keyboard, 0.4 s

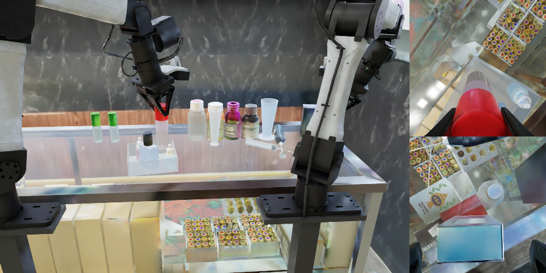R 369 274 868, -40 90 16, 40 1 91, 81. L -114 265 817, 19 96 21, 68 3 -73, 34. Camera 409, 0 39 92, 100 0 0

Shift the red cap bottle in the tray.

L> x6
